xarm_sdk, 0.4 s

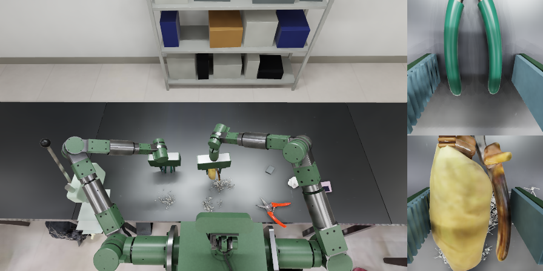R 388 22 87, 1 0 -100, 11 -99 0, 58. L 428 266 18, 0 0 -100, 3 -100 0, 60. Camera -89 38 1206, 52 3 -85, 2 -100 -2
right.set_servo_cartesian([388.5, 22.4, 87.3, 180.0, -0.5, 6.3])
right.set_gripper_position(572)
left.set_servo_cartesian([428.2, 265.9, 18.1, 179.9, -0.1, 1.5])
left.set_gripper_position(592)

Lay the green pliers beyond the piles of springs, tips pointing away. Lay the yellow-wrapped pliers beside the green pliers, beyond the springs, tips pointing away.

right.set_servo_cartesian([435.1, 66.7, 86.7, 180.2, -0.2, 4.6])
right.set_gripper_position(164)
left.set_servo_cartesian([423.9, 270.3, 55.3, 180.1, 0.3, 1.5])
left.set_gripper_position(625)
